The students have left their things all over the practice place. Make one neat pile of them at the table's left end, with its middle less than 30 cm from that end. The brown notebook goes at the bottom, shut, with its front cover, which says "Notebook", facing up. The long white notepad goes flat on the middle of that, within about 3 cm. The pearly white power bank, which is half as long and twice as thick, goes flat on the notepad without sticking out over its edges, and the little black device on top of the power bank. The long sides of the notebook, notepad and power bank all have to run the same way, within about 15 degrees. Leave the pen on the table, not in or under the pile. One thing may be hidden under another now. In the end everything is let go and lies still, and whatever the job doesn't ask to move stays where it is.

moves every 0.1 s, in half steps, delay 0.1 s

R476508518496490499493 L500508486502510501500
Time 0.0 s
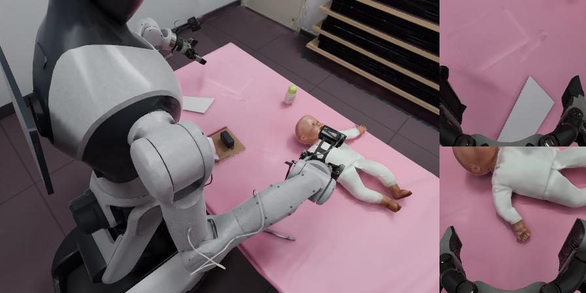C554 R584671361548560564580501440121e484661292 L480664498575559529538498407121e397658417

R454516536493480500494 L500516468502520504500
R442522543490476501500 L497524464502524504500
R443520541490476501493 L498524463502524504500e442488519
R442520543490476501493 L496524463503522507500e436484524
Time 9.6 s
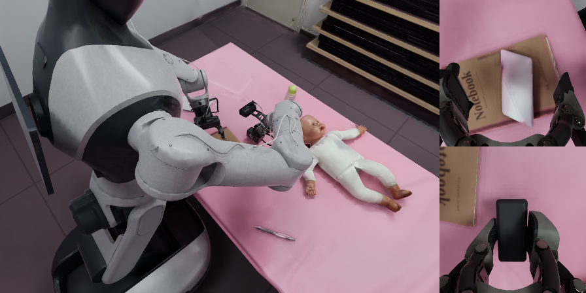C554 R535713423466586537573499568035e537626329 L489701399524575439404509473103e405627467

L498502503
hold
hold
hold
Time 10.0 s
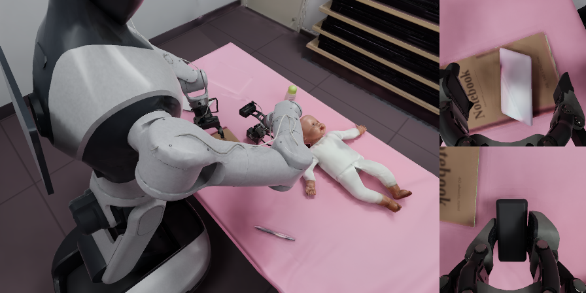C554 R535713422466586537573499568035e537626329 L488701399524576439404509473103e405627468

hold
R500506500 L500528500
R500514500 L500558500500498500500
R498518499 L496568499
R493518500 L494558498
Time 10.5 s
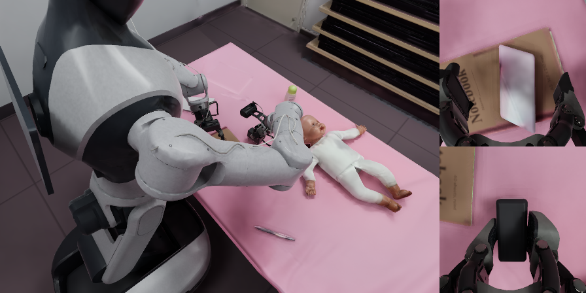C554 R536714423467586538574499568035e537626330 L489708400525576440404510473103e406629466

R493514500e500490514 L498548499
R493510500e503486514 L498544499e518506495
R500506500 L499528497e517498500
L499516502
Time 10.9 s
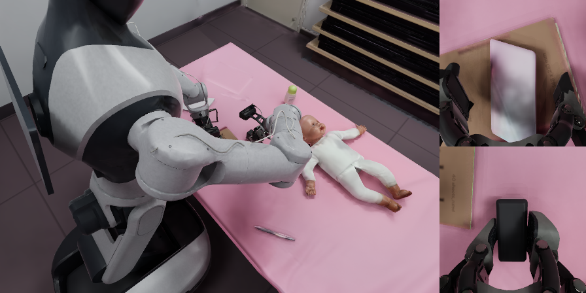C554 R535717422466586538574499568035e537625331 L488717400525575439404509472103e408631464

R496502502500498500527 L502506501500500500460
R496502502500498500527 L500504500500500500460
R497502501500498500521 L501502498500500500460
R496500499498498499505 L499500497500500500468
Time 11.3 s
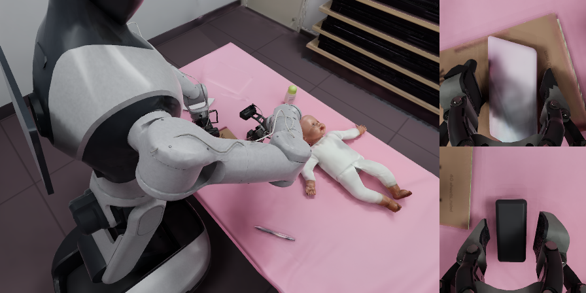C554 R535717423466586538573499568058e537625332 L488718400525576439404509472067e409631464

R496502499 L499500497500500500477
R496500502 L499500497500500500477
L498500499500500500477
R499460497 L504468508500496500490
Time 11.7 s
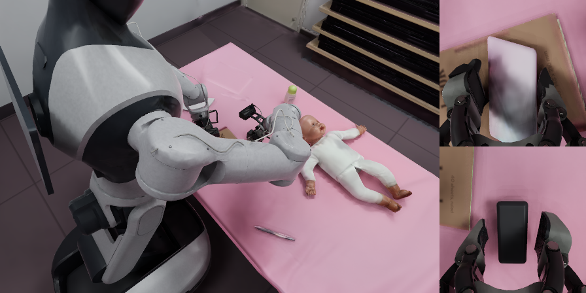C554 R535717423466586537573499568060e537624332 L488718400525576440404509472062e409631465

R498420499 L509436518500492500490
R498418496506502502500 L527444542499484497490
R492440483508502503500 L538472562499476497490
R486458471505502503500e522470452 L536490568500472500490
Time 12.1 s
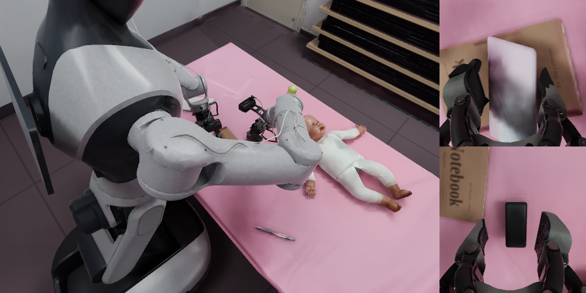C554 R533705422465586538573499568060e541620326 L491710405530576442407509464062e406628467

R474476461509502504511e517480439 L536494568500472500490
R462496448512500503511 L535498567499474497490
R456512437511502505507 L535500567501474498490
R451516436512502508508 L535500567500472500490
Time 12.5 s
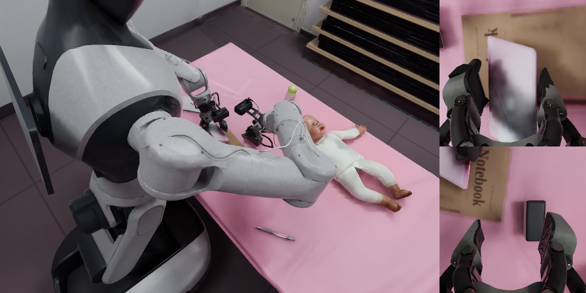C554 R527700415463581545574495568070e543617314 L498710418541576449416509447062e404626468

R453520437512502508507 L537500566498472499490
R455522438510502507505 L535502569500472500490
R452522439512502508509 L534500568500472500490
R452522439512504508508 L537498563499474497490
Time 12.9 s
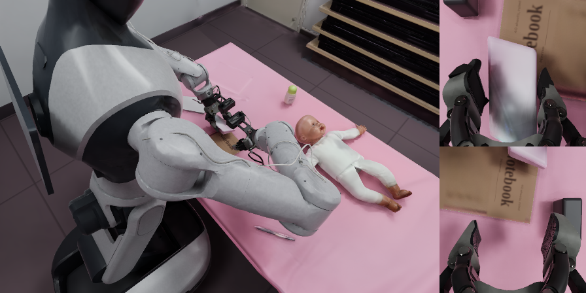C554 R517703404460575553574492566079e542619300 L505711432550576458428508431062e404627468

R451524436509504508505 L537500563499474497490
R461520447507502507505 L537500566500472500490
R470516458507502504500e480512458 L537498566500472500490
R475512466505502503500e481510463 L539496564499474497490
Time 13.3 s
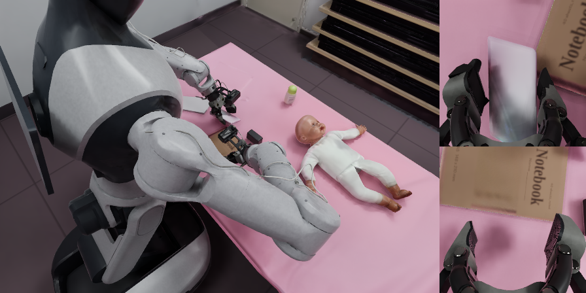C554 R509706394458568560576490565088e539620289 L511712445557576468443508418062e405628467

R482508476 L539496567499474497490e511516488
R493504488 L538496569501472498490e513518487
R499502494 L537498566499472497490
R499502497 L523498537498484499490
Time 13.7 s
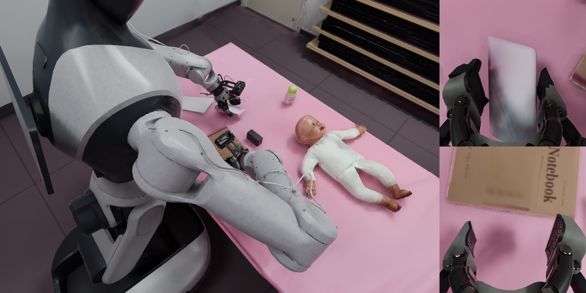C554 R506707390457567561576490564089e537621285 L518713459562576480460509409062e407630465

L519498532500488500490
L524496536501486498490
L526496539499484497490
L522496532499488497490
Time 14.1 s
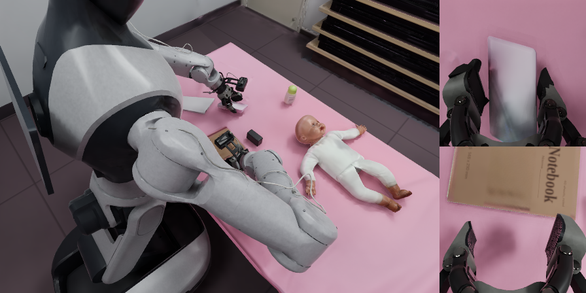C554 R506707390457567561576490564089e537621285 L521714466564576487470508405062e410631464

L518496527501490498490
L514494522501492498490
L513494516499494497490
L513494516499494497490
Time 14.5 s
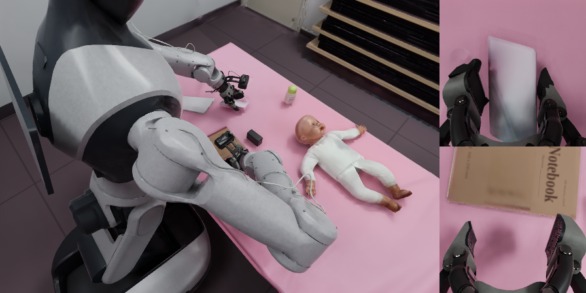C554 R506707390457567561576490564089e537621285 L524715470565576491476509403062e413632463

L511498512
L510500507
L508504506
L507502504
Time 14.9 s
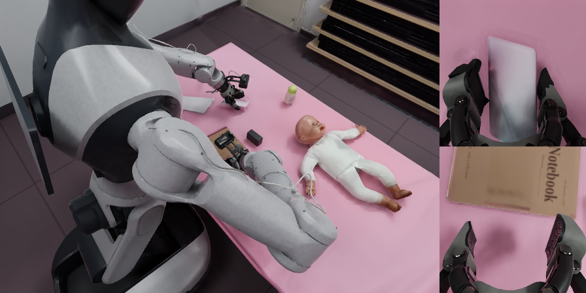C554 R506707390457567561576490564089e537621285 L525716472565575492479508403062e414632462

L505498503
L506494502
L504492501
L504492501
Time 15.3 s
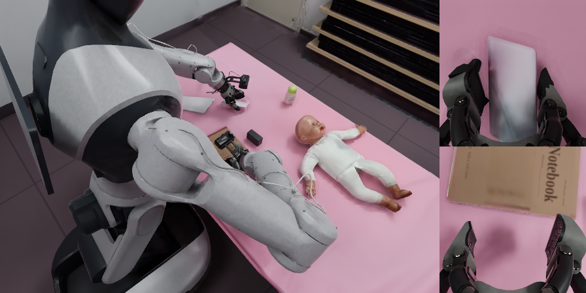C554 R506707390457567561576490564089e537621285 L525717472565575492479508403062e414633462

L504494501
L503498502
L502498501
hold
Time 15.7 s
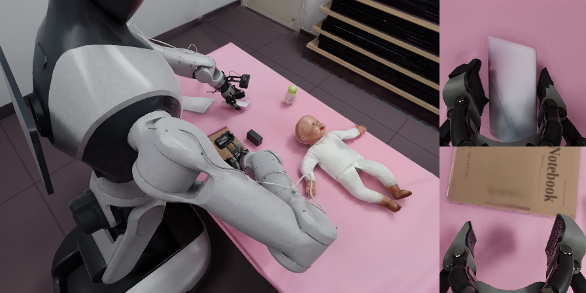C554 R506707390457567561576490564089e537621285 L525716472566575492479509403062e415633462

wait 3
L499514502500496500490
L497526501
L495526497
L497518498
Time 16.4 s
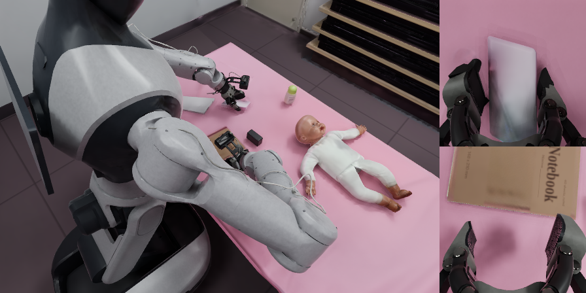C554 R506707390457567561576490564089e537621285 L525718473566575494480509402062e415633461

L498508499499500502527
L498504496499500502527
L499502497500500500522
L497504498500500500505
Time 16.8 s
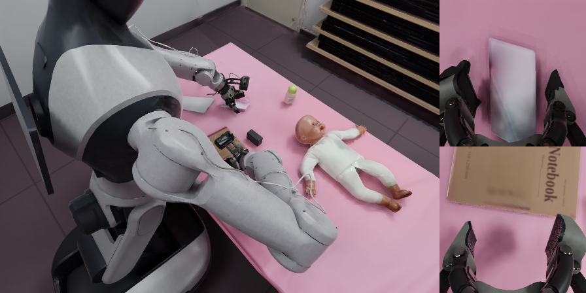C554 R506707390457567561576490564089e537621285 L526719473566575493481509402085e416634461

L497506498
L497506498
L497504501
L496464499
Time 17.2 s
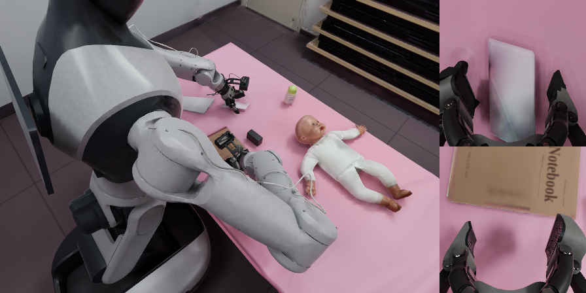C554 R506707390457567561576490564089e537621285 L525719472566575493481509402088e415633461

L496422499
L475418505500498493500
L451438508501498488500
L426476506500498493511
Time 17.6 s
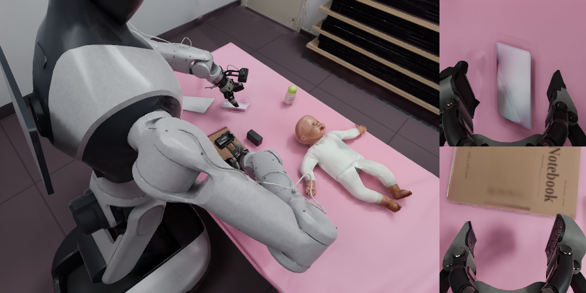C554 R506707390457567561576490564089e537621285 L522707473568573494482509402088e407630465

L426490506499498490511
L427496504499498490507e422488498
L423500506501498491508e426486496
L426500506499498490507
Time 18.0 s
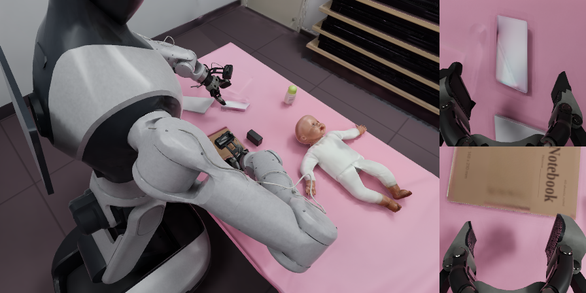C554 R506707390457567561576490564089e537621285 L508704474573568495484511402099e391626467

L424502509498498492500
L424502509501498491507
L423500506501496491507
L423502504500498493505
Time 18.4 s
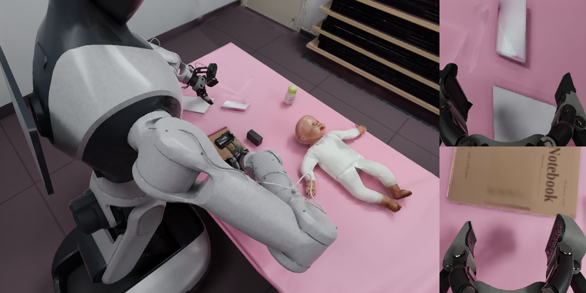C554 R506707390457567561576490564089e537621285 L493704475578562497486512402108e379620466

L426502506498498492508
L433502506500498493507
L445504504501498496500
L456502502501498496500
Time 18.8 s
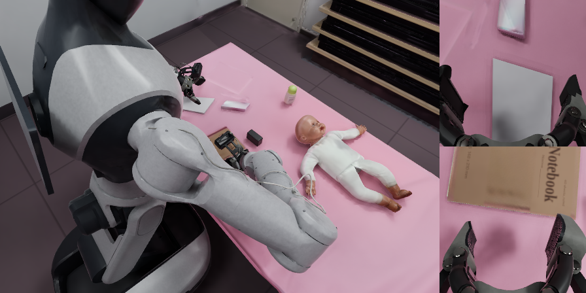C554 R506707390457567561576490564089e537621285 L480703477582557498488513402117e371614466

L467502502
L473502501499500497500
L478500500
L477504502
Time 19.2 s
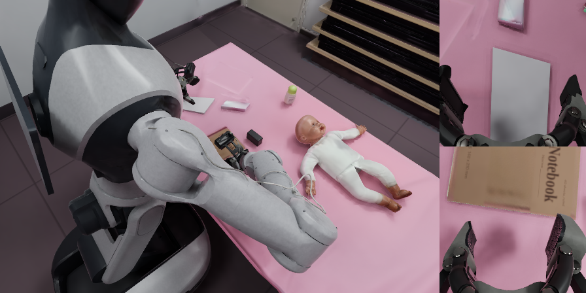C554 R506707390457567561576490564089e537621285 L474703477584554498489513401117e368611465

L482502502501500498500
L486500503
L484502502498500499500
L483500503
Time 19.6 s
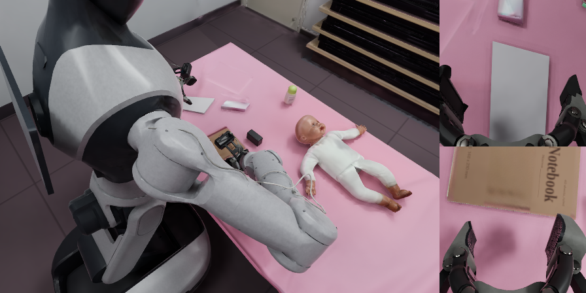C554 R506707390457567561576490564089e537621285 L470703477585553498489514401117e367609465

L486502503501498498500
L492502502
L496502499
hold
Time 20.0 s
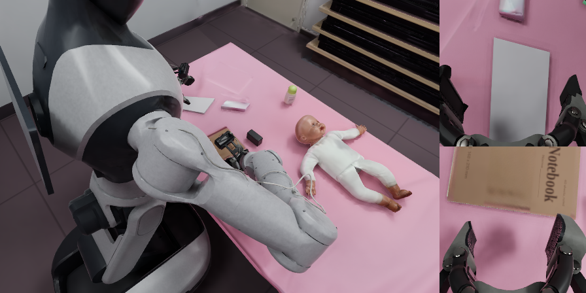C554 R506707390457567561576490564089e537622285 L468704477585552499490514401117e366609465

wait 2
R497522505 L500528500
R492546512 L500558500497502501500
R485552512 L502564497
R483546510501498503500 L503552502
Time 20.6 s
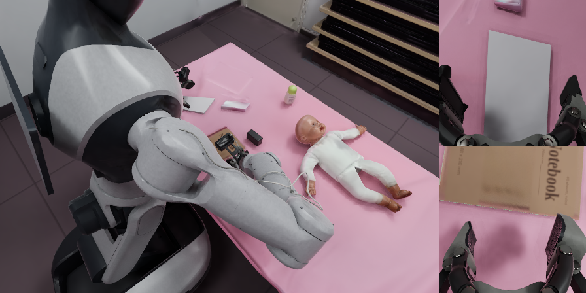C554 R506713391458567561577490564089e536624288 L468711477585553498489513401117e368614464

R489532509 L503542499
R491524506 L501538498
R491516506 L503524499
R492512504 L503512499
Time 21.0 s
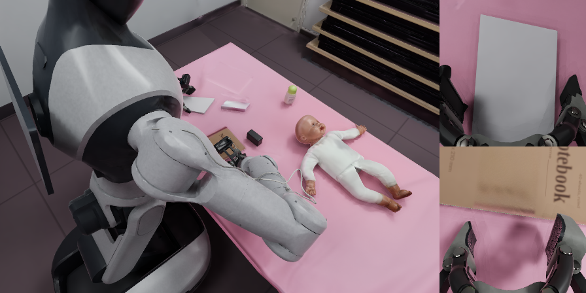C554 R505719393457566561576490564089e536628291 L468719477585553498490513401117e371621462

R493506503 L503504499500500500472
R496504502 L503502499500500500472
R497502501 L501500498500500500480
L501500498500500500480
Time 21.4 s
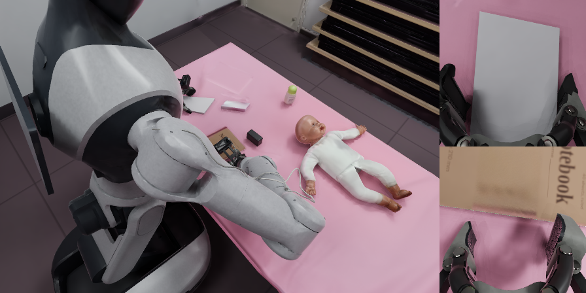C554 R504720393457566561576490564089e535629292 L468720478585552498490513401110e371621462

R496500499 L501502498500500500480
R490500508 L501472498
R486500517 L501440498
R488500514 L502452504
R490500515 L493458517501490498490
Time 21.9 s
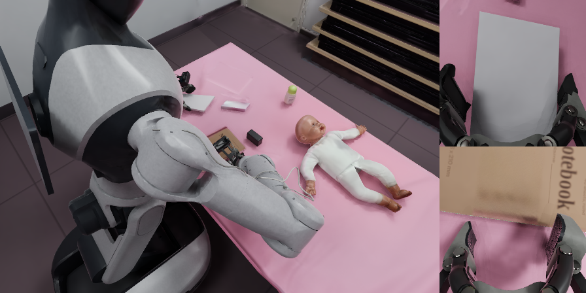C554 R502720395457566561576490564089e535629294 L468714477585553498490513401110e369617463

R488500521 L482452527498478499490
R479498532 L472460542498470499490
R474500535500502500500e488524518 L466480547498464499490
R470500540e487526520 L462494546497462501490
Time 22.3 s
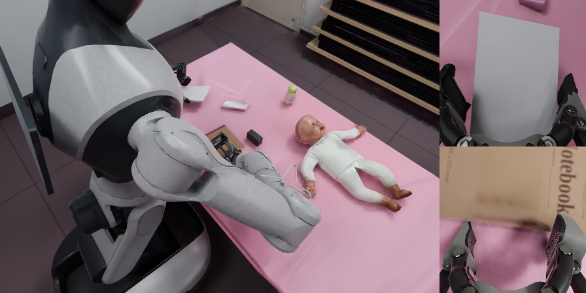C554 R500720399458567561576490564089e535631297 L464707484584552513508513401110e365610464

R469500539 L464494546496462499490
R479500524 L479494527498478499490
R483500522 L483496522500482500490e488500492
R486500522500502500500 L482496531499476497490e489502491
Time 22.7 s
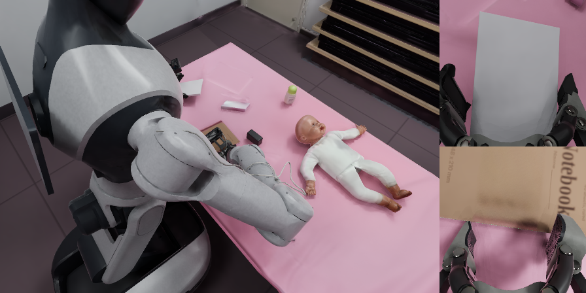C554 R496720406458566562577490563090e533635301 L458706492579553531529511405110e363607464

R483500522 L481496528498476499490
R486500514 L489496517498486499490
R487500515 L494494513499490497490
R490500515 L492496516501490498490
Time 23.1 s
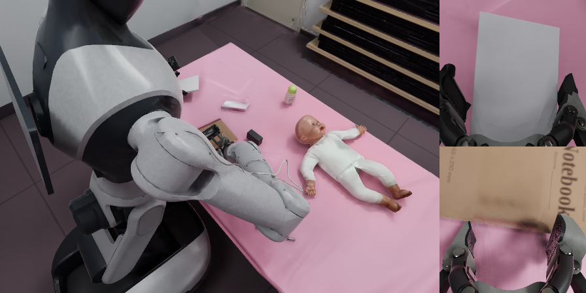C554 R493720409458566562577490563090e532636304 L454706497574553541542510410110e362607463

R490500515 L494496513500492500490
R489502512500502500500 L496496509498494499490
R489502512 L496496509501494498490
R491500511 L499496509
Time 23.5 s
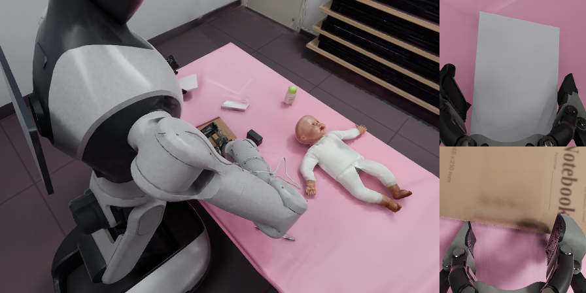C554 R492720412459566563578489562090e532637306 L452706499572553545547510412110e362607463

R491500511 L502496504
R493502507 L502496504
R495502504 L502496504
L503496502
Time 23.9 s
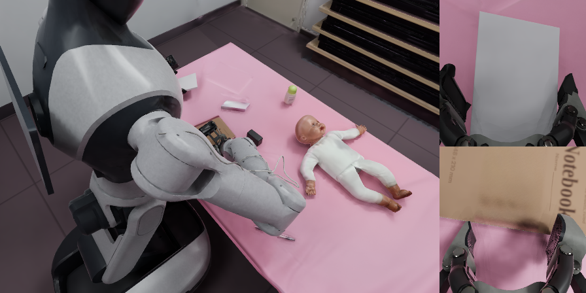C554 R490720414459566563578489562090e531638307 L452706499572553546548510413110e362607463

L502496501
L502498501
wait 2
R487502520
R475502541499502502500
R467502550
R465502549
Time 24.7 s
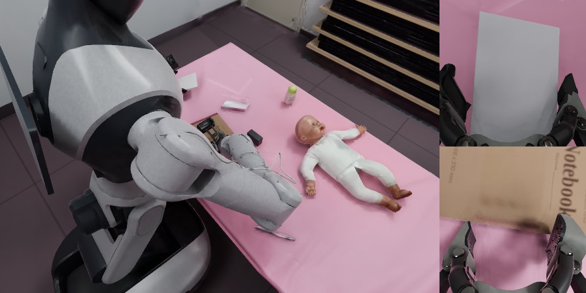C554 R488719419459566563578490561090e530640311 L452706500572552546548510413110e362607463

R500500500
R500500500500500500500
R517510492
R503500507
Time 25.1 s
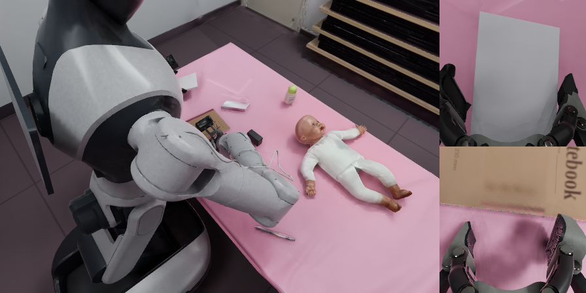C554 R487720421459567562579491561090e529640313 L452706500572552546548510413110e362607463

hold
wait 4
R514490507506500499500
R525482512508498498500
R540482522515498496500
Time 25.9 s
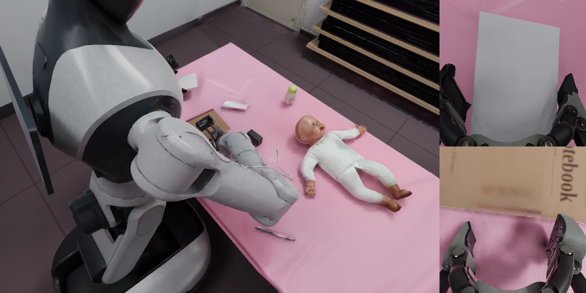C554 R487719422459565564578490561090e529640313 L452706500572552546548510413110e362607463

R548486532523498494500
R543494529522496493500
R533496530518496495500
R511498527511498498500
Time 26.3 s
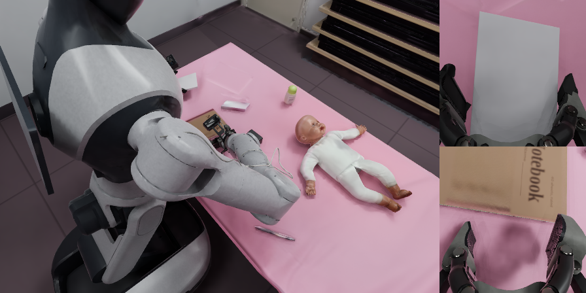C554 R496717427460557571577478560090e530640314 L452706500572552546548510413110e362607463

R494502523
R483498525
R480498525
R478496529
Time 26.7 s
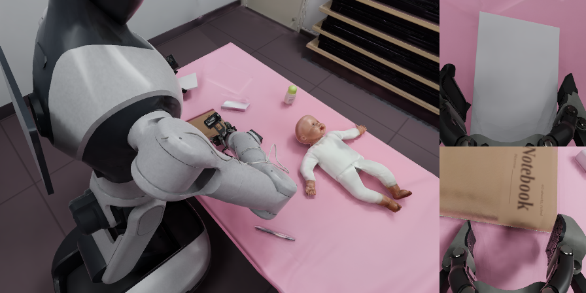C554 R496718431460556573576476560090e528641318 L452706500572552546548510413110e362607463

R475496534
R470496540
R468498544e473518533
R467496543e470518533
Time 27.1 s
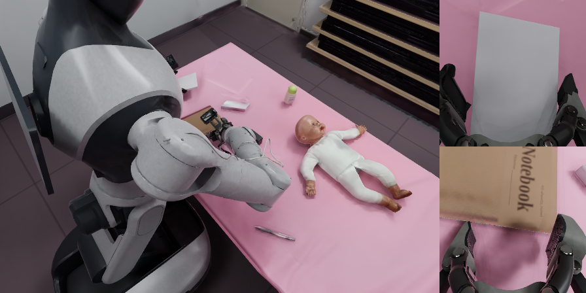C554 R492718438460556573576476560090e526642324 L452706500572552546548510413110e362607463

R467496543
R465498544
R465498544
R465498544
